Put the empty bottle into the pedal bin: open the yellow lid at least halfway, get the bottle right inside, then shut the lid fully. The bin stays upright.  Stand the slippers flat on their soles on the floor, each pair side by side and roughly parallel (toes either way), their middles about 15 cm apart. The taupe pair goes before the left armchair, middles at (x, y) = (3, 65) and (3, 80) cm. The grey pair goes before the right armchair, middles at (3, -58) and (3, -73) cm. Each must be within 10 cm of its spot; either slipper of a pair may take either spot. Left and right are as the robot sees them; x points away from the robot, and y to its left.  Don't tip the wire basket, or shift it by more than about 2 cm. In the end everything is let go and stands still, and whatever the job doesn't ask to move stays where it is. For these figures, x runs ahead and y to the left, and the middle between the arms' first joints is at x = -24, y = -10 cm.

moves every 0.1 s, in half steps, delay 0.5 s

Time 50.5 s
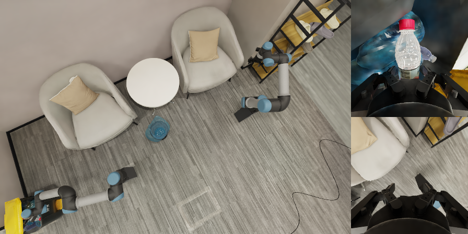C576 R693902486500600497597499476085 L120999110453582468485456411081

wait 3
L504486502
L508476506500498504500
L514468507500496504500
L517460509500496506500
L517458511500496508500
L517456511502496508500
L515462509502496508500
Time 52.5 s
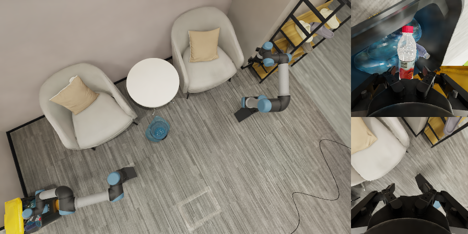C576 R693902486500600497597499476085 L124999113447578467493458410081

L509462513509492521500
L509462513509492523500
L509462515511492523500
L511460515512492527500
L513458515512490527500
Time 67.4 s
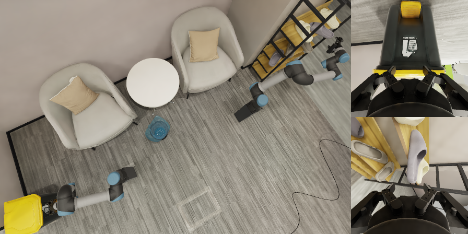C576 R894892550515538591511408537085 L165999132413542474529500404081

hold
hold
hold
hold
hold
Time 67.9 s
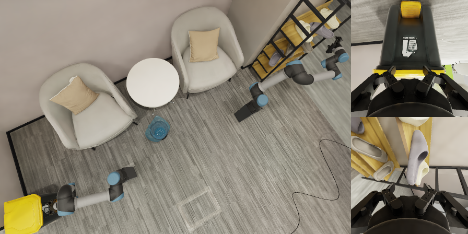C576 R894892552515538592506407537085 L165999132413542474529500404081

R503504510512500499500
R503510520524500497500
R501512524528500496500
R502516530534498494492
R500518534538498494492
R500518532534498494492
R500518534536498494490
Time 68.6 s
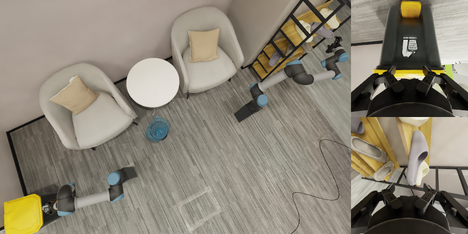C576 R894893553514537592506407536085 L165999132413542474529500404081

R498518536538496494492
R498516534534496494500
R498514536530498496495
R500512540522498497500
R500510536516498497500
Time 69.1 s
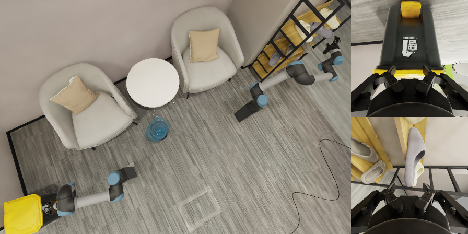C576 R894895557515520597503402520079 L165999132413542474529500404081

R502508538510498497500
R502506540506500498500
R504504534
R504502534
R504502534
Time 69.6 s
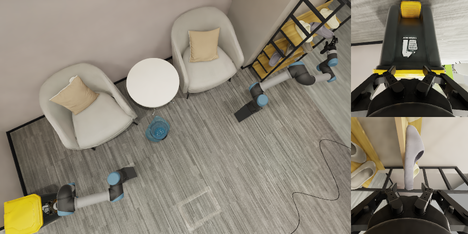C576 R895897563515504599501400504073 L165999132413542474529500404081

R504502532
R504502528
R503502518500500500460
R501500512500498500460
R500500506500498500460
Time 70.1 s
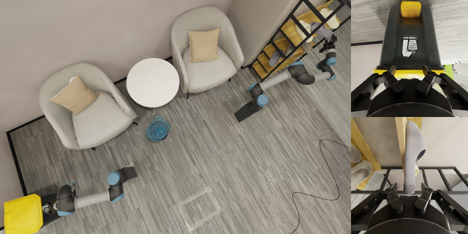C576 R895898568514500599500400500072 L165999132413542474529500404081

hold
R500502502500500500460
R500502500500500500460
R500502500500500500464
R500502500500500500468
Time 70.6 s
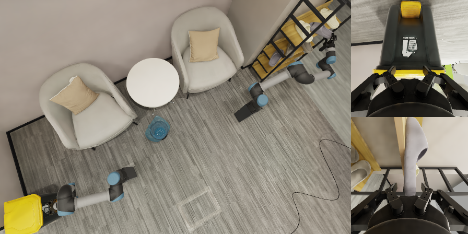C576 R896898572514500599500400500069 L165999132413542474529500404081

R500502500500500500471
R500500500500500500481
R498500500500500500481
R498498500500500500481
hold
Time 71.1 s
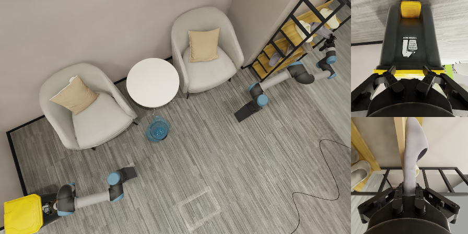C576 R896898572514500599500400500024 L165999132413542474529500404081

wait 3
R500486494
R501476488
R503468484
R505460480
R505456476
R505456476
R503462480
R503472486
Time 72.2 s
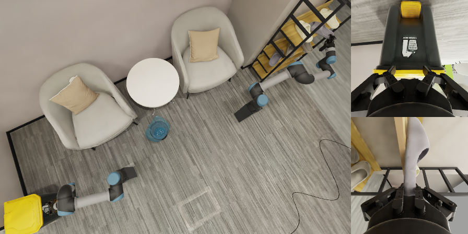C576 R896898572514501599500400500019 L165999132413542474529500404081

R501478490
R502484492
R502486494
R502488494
R502488496
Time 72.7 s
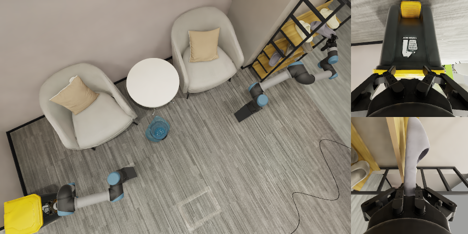C576 R896893569514501599501400501019 L165999132413542474529500404081

R502492496
R500494498
hold
hold
hold
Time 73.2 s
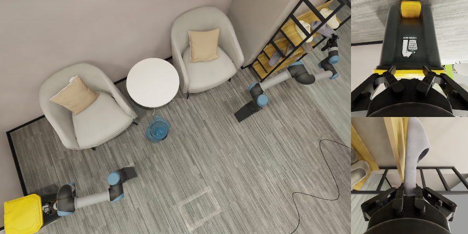C576 R896892568514501599500400501019 L165999132413542474529500404081

hold
hold
hold
hold
hold
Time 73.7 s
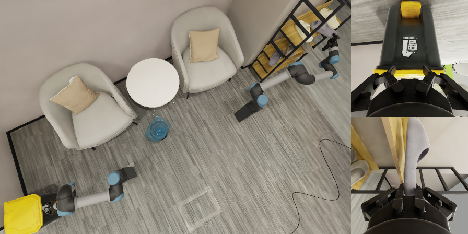C576 R896891568514500599500400500019 L165999132413542474529500404081

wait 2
R500500502500502504490
R500494500501506512490
R500486500499512524490
R498476496498522540490
R494470492497532556490
R487472483496542572490
R474480469495552586490
R457494450494560597490
R436516428492570605490
R410542401492580609490
R382570373490588609490
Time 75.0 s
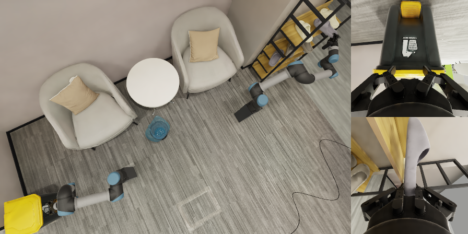C576 R896888568522504597515401500019 L165999132413542474529500404081

R352598341488598607490
R322624310486604601490
R354604344488582575490
R335620322486584569490
R316634299484588561490
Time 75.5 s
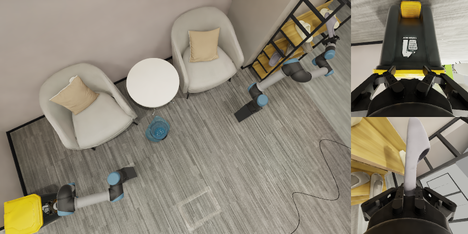C576 R890888560546524586561421490018 L165999132413542474529500404081

R352608337485570547490
R328624310481576545490
R371590357486556531490
R347608327482564529490
R326620302478572527490
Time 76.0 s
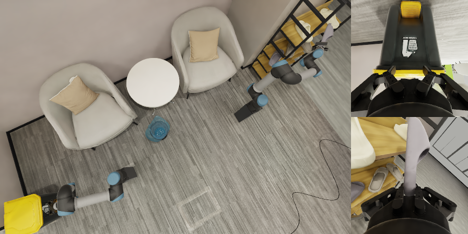C576 R867904535561556556579455459018 L165999132413542474529500404081

R356600336481558521490
R341608315477562517490
R336610307475564514490
R371588347481550509490
R368588342478550505490
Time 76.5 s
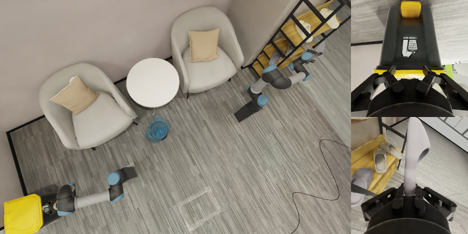C576 R844921509562573528568467435018 L165999132413542474529500404081

R375584347478546503490
R379580353478544501490
R394570370480538499490
R420554401484528499490
R448536435488518499490
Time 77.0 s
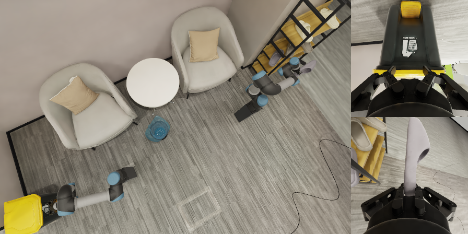C576 R820936482560580499547464420018 L165999132413542474529500404081

R470522462492510500490
R485512481496506500490
R493506490
R498502496
hold
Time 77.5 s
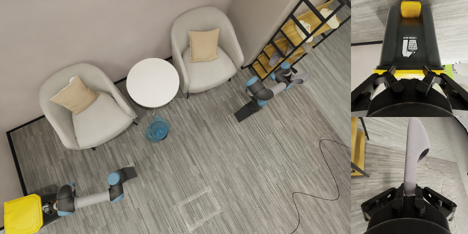C576 R804947462557579478530455416018 L165999132413542474529500404081

hold
R496504504498498502490
R489516519496492506490
R478534539493486510490
R460556565489476517490
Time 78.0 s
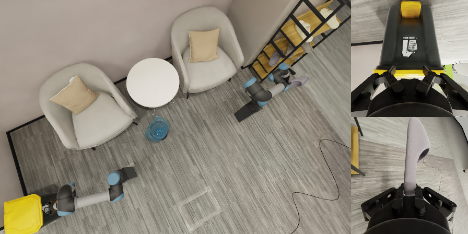C576 R801949458556579474527453416018 L165999132413542474529500404081

R439580590481466523490
R412604609476456529490
R383624621468446534490
R353644625460438536490
R323658619452432537490
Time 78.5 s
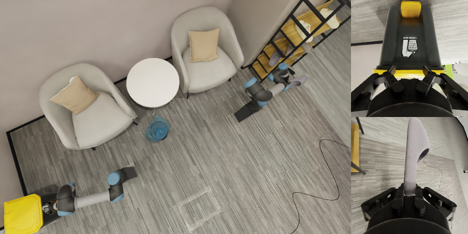C576 R799951460555579475530453417018 L165999132413542474529500404081

R355624587462446528490
R334632572456442527490
R315640551449438523490
R285656531441430522490
R327626518453442515490
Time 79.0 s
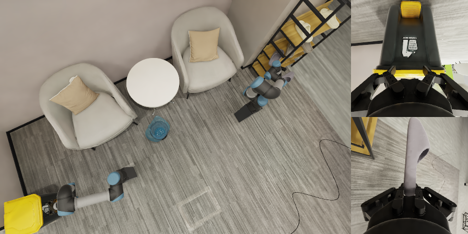C576 R785967476548584475555449434018 L165999132413542474529500404081

R315630493447438511490
R312634465442434507490
R302642436436428504490
R344612441448442501490
R351612419448440495490
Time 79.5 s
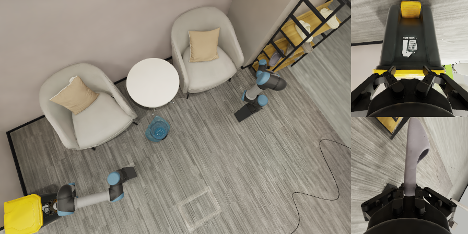C576 R758989487545584469579447470018 L165999132413542474529500404081

R366608400447440491490
R373610379445436485490
R388606366445434481490
R408596361449436479490
R430582368455442479490
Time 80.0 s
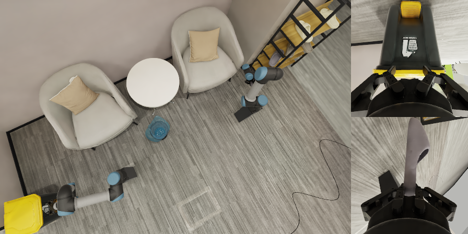C576 R730999482553576462584448514018 L165999132413542474529500404081

R451568383461450480490
R468554404469460482490
R482538431479470485490
R489526455485482491490
R494516474492490494490
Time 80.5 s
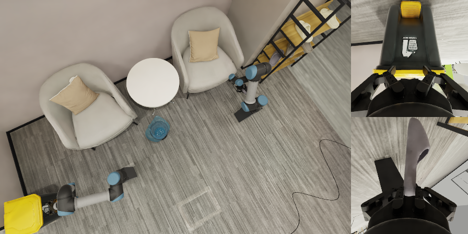C576 R712999464571560463569452554018 L165999132413542474529500404081

R497508488496494498490
R498506494
R500504498
hold
hold
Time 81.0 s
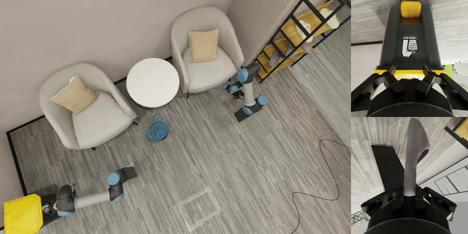C576 R707999451582549470552456573018 L165999132413542474529500404081

hold
R494506502502498498490
R479518511510492495490
R451540521519484491490
R418566529533472486490
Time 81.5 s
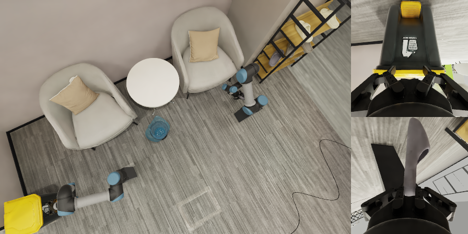C576 R707999450583548471551456574018 L165999132413542474529500404081

R384596529549462483490
R351626519561452484490
R326652498573442488490
R310674469580436495490
R350640467564448500490
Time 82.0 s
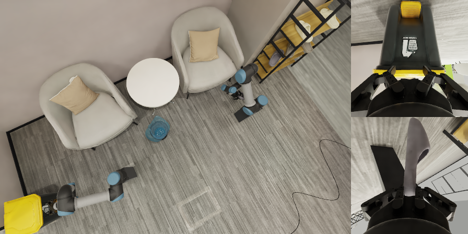C576 R705999451585547476548453574018 L165999132413542474529500404081

R352652439566446506490
R361660416565444514490
R365674392567440522490
R378678375566440528490
R400668372560442530490
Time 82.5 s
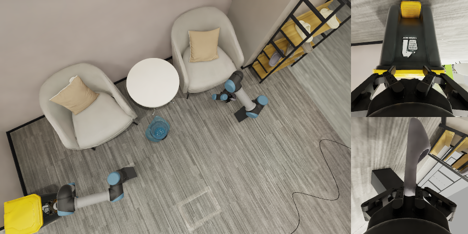C576 R683999453590542513525428565018 L165999132413542474529500404081

R425644382550450529490
R450608409535462524490
R470570440523476517490
R484540465513486509490
R491520483506494506490
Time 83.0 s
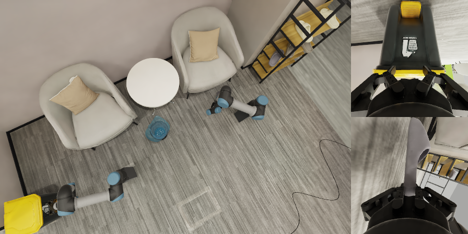C576 R662999440577537552515410542018 L165999132413542474529500404081

R494508492
R496502496
hold
hold
hold
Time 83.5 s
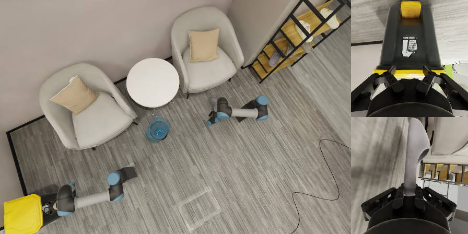C576 R654999427561534571519406528018 L165999132413542474529500404081

hold
R500512500
R500524500
R500536500
R500532500
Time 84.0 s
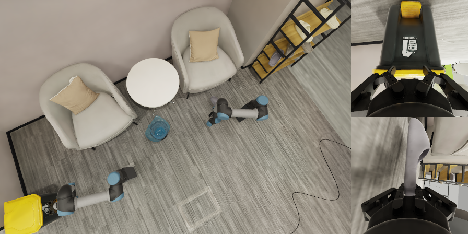C576 R654999427561534572519406528018 L165999132413542474529500404081

R500534500
R502536500
R502536500
R502536500
R502526500500500500533
R500518500500500500533
R500510500500500500533
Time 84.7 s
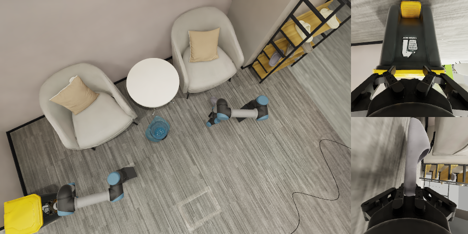C576 R654999427561534572519406528018 L165999132413542474529500404081

R500506500500500500533
R502504500500500500531
R502502500500500500516
hold
hold
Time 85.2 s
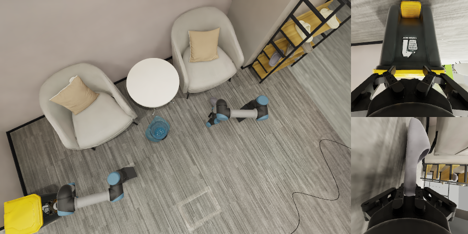C576 R654999427561533572519406528019 L165999132413542474529500404081

hold
hold
hold
hold
hold
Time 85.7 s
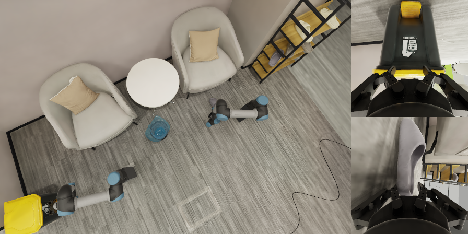C576 R654999427561533572519406528051 L165999132413542474529500404081

hold
R505500490
R511500479
R516500469
R520500465
R516498471
R516498471
R514498473
R514498471
R512498471
R512498473
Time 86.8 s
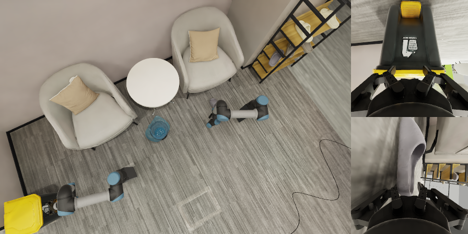C576 R655999424560534572519406528051 L165999132413542474529500404081

R511498475
R509498479
R507498482
R507496484
R505496484
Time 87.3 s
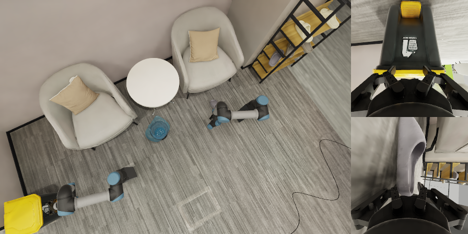C576 R658999419560533572519406528051 L165999132413542474529500404081

R505496484
R503496486
R503496486
R501496488
R501496490
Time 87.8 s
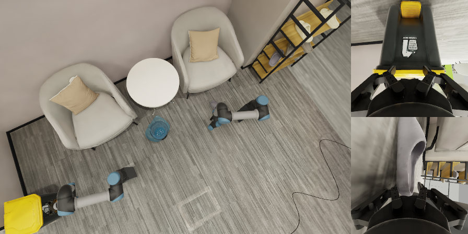C576 R660999416560533572519406528051 L165999132413542474529500404081

R499496490
R499496490
R499496490
R499496490
R500496492
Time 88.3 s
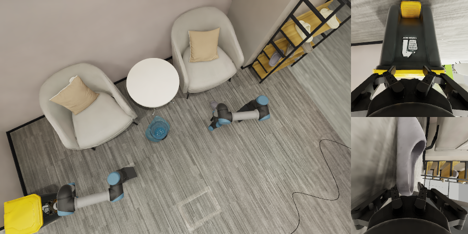C576 R661999414561533572519406528051 L165999132413542474529500404081

R500496492
R500496492
R500496492
R498496492
R498496492
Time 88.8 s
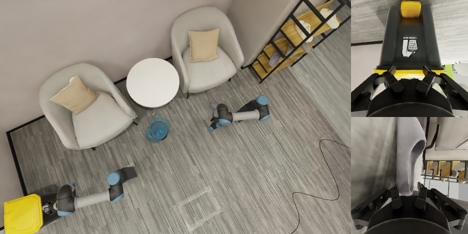C576 R662999413561533572519406528051 L165999132413542474529500404081

R498496492
R496496494
R496496496
R494496496
R494496498
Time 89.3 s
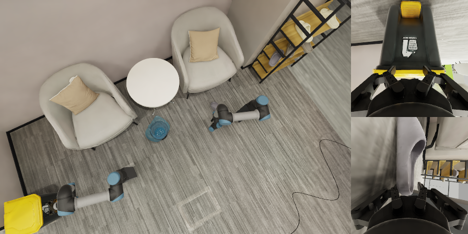C576 R662999412561533572519406527051 L165999132413542474529500404081

R494496498
R494498498
R496498500
hold
hold
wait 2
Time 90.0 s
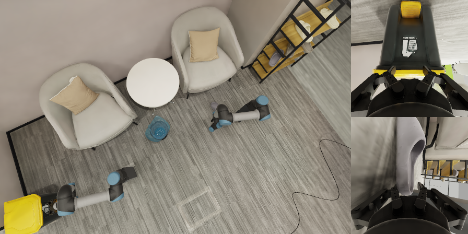C576 R662999411561533572519406527051 L165999132413542474529500404081

hold
R498502506494500504505
R495504510490500507505
R493504516489500511505
R493504514488500509505
R493504516489500511507
R493504514489500511500
R493504514487500511500
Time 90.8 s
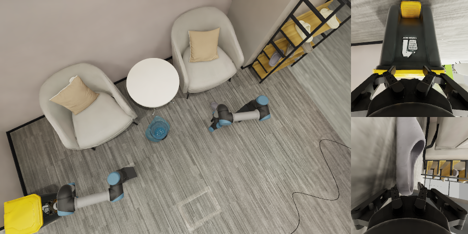C576 R662999411560534572520406528051 L165999132413542474529500404081

R493504514487500511500
R495502510490500507500
R497504510488500509500
R496506508485500513500
R496508506481500515500
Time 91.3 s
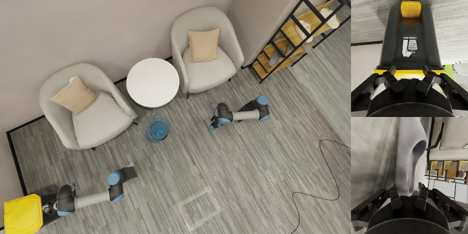C576 R661999413558542570525409534057 L165999132413542474529500404081

R496510506479500517500
R498508504483500513500
R498506504483500513506
R498506504485500513506
R498506502485500513506
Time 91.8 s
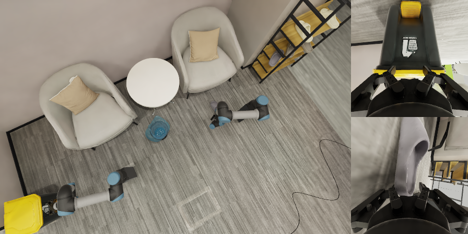C576 R660999415556549567529413540060 L165999132413542474529500404081

R498506502485500513508
R498506502485500513505
R500506504485500513500
R500506504485500513500
R498506504483500513500
